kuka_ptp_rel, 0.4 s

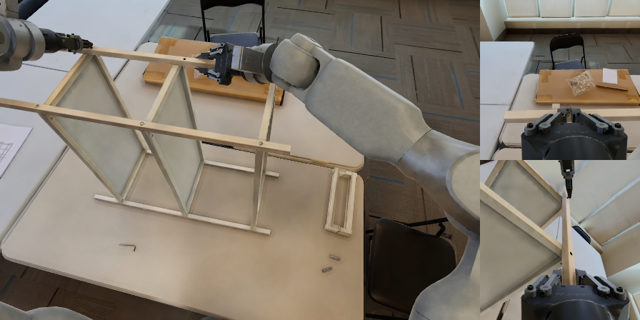R joints -131 -82 101 65 63 -1 -27, 644 243 531, 36 84 -41, 71 4 71, 23. L joints 77 57 -11 -81 -141 24 18, 626 529 553, 80 3 -59, 4 -100 0, 9. Camera 94 0 1000, 52 13 -84, 23 -97 0

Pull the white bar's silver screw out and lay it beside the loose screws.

R: PTP_REL {A1 -0.01, A2 0.01, A3 0.04, A4 0.00, A5 0.04, A6 0.03, A7 -0.12}
R: GRIP(0.0)
L: PTP_REL {A1 -2.04, A2 3.31, A3 2.28, A4 1.69, A5 -1.12, A6 3.09, A7 3.75}
L: GRIP(3.3)
